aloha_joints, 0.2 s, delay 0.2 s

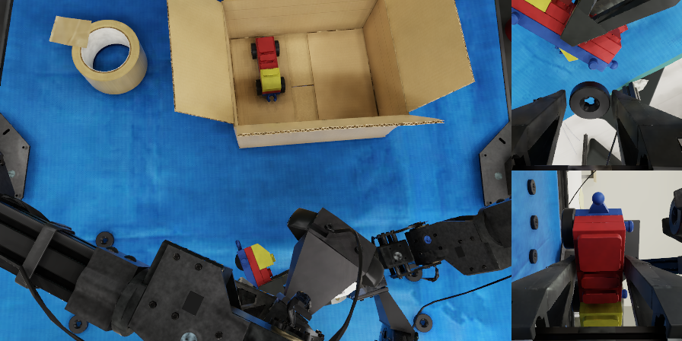R joints 24 18 47 8 -64 -93, -170 -21 137, -29 96 -2, 0 2 100, 31. L joints -23 35 -46 -1 101 -77, -205 -4 202, -1 1 -100, -58 -81 0, 27. Camera -135 11 681, 21 -2 -98, 1 -100 2
[-0.393, 0.616, -0.802, -0.017, 1.758, -1.350, 0.47, 0.417, 0.310, 0.823, 0.137, -1.115, -1.627, 0.54]

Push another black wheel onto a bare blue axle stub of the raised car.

[-0.383, 0.594, -0.735, 0.015, 1.672, -1.342, 0.28, 0.414, 0.321, 0.826, 0.128, -1.124, -1.620, 0.36]
